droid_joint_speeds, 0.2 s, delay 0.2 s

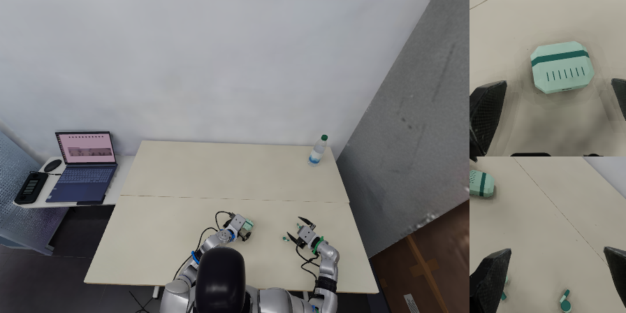R joints 0 -54 -20 10 21 -10 59, 298 -284 109, 74 54 -39, 67 -62 41, 74. L joints -37 4 -29 -8 -23 66 4, 325 -66 28, 58 -54 -61, -68 -73 0, 82. Camera -78 -17 1008, 65 -1 -76, 1 -100 2

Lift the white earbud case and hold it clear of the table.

[0.00, 0.00, -0.01, 0.00, 0.00, 0.00, 0.01, 0.11, 0.01, -0.02, -0.01, 0.01, 0.02, -0.01, 0.03, 0.00]
